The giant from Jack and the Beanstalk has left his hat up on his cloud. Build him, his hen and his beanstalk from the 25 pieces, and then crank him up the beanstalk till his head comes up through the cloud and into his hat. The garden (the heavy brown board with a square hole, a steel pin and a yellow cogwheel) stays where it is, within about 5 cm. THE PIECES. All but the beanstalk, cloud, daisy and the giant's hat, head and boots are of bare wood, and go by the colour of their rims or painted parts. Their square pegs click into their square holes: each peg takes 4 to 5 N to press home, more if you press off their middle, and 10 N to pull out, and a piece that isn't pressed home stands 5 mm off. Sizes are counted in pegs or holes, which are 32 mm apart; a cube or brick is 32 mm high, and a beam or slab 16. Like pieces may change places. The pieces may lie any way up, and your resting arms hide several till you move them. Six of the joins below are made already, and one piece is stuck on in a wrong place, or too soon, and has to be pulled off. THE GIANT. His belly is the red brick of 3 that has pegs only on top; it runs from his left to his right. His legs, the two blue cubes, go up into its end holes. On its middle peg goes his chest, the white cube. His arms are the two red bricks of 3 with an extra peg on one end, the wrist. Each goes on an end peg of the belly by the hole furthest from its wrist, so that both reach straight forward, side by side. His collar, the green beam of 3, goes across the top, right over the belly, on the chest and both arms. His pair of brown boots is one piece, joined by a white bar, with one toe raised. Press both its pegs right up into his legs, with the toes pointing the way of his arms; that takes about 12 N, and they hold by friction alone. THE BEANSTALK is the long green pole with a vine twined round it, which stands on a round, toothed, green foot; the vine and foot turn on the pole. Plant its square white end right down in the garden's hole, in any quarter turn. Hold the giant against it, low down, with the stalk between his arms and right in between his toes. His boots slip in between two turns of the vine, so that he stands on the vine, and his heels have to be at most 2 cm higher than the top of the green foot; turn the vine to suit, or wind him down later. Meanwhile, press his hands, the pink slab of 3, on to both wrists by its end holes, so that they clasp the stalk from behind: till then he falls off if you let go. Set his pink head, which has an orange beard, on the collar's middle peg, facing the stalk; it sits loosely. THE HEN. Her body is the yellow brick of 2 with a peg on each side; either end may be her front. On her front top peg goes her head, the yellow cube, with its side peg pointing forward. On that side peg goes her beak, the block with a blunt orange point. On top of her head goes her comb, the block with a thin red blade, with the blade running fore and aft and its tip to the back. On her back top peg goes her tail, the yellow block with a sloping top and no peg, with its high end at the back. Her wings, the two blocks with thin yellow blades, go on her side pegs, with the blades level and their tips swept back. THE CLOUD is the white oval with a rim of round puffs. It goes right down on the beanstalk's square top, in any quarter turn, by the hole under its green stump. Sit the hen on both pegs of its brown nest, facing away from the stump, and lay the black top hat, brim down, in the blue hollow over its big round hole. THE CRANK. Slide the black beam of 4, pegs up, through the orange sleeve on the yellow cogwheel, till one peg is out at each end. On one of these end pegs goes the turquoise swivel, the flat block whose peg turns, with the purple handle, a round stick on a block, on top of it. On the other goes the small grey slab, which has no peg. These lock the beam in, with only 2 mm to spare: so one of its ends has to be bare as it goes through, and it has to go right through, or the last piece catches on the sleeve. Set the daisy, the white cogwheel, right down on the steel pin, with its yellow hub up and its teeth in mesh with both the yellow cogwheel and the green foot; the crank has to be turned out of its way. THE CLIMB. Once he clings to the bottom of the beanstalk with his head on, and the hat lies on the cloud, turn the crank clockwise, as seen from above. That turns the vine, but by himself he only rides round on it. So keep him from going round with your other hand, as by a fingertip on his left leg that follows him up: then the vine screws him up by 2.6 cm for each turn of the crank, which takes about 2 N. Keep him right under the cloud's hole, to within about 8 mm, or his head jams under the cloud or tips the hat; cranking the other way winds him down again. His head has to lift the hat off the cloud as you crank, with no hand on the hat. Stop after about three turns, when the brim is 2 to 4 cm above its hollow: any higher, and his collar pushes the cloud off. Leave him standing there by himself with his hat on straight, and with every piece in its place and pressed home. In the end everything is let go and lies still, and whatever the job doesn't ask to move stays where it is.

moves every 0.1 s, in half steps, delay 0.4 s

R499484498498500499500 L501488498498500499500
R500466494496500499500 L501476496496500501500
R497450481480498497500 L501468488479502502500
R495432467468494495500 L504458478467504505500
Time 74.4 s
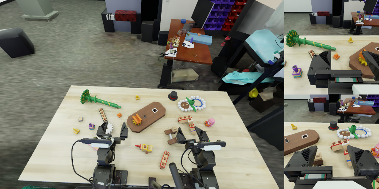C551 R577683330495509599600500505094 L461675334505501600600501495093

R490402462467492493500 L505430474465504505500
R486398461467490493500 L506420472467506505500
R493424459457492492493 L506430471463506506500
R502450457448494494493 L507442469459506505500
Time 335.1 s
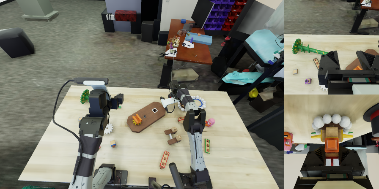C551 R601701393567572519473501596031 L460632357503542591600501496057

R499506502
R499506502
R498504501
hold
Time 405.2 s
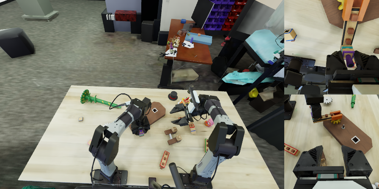C551 R550677343413549504504499600058 L502694322508599485596496526031

L477510595524492505490
L476510601528492506490
L474510607528492506490
L474510607532492505490
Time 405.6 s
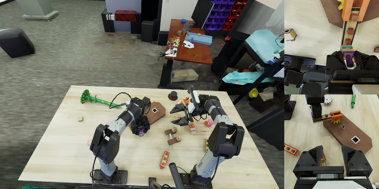C551 R550677343413549504504499600058 L502694322508598482597496525031

L473510613534490505490
L472510621536490506490
L473510627536490506490
L472510629538488506490
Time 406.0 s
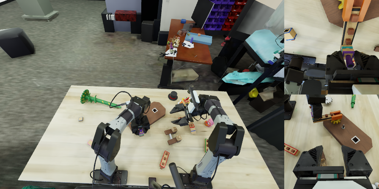C551 R550677343413549504504499600058 L502694322509597479597497525031

L500500500500500500490
L500500500500500500490
L497500503
L495502509
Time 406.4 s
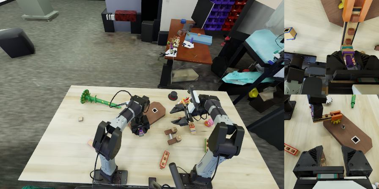C551 R550677343413549504504499600058 L502694322509596475597497525031

L498502506
L499500502500500500490
L500500500
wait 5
L501500498
L501500496
L502500494
L502500492
L500500492
L500500492
L500500492
L500500492
L500500492
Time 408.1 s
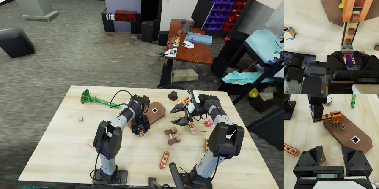C551 R550677343413549504504499600058 L502694322510596475597497525031

L498500491
L498500491
L498500491
L498500491
L498498491
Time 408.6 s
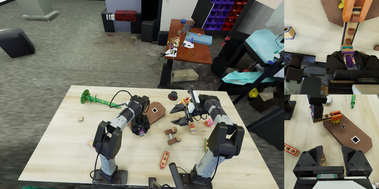C551 R550677343413549504504499600058 L502694322510596475597496526031

L498498491
L498498493
L498498493
L498498493
L498498491
L498498493
L498498493
L498498493
L498498493
L498498493
L498498493
L498498493
L498498493
L498498493
L498498493
L498500493499500502490
L498500493
L498504501508498502490
L497506510513496504490
L498506514518496503490
